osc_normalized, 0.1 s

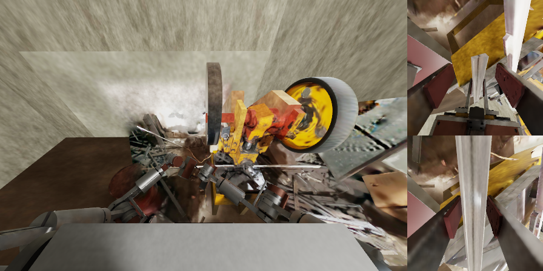R 500 -45 11, 44 -17 -88, 78 -42 47, 30. L 529 55 42, 12 -54 -83, 80 -44 40, 56. Base. Camera 58 0 886, 74 0 -68, 0 -100 0

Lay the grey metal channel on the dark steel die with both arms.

[-0.001, 0.002, 0.001, 0.004, -0.001, -0.008, 0.63, -0.005, -0.058, -0.002, -0.015, -0.003, -0.013, -0.31, 0.000, 0.000, 0.000]
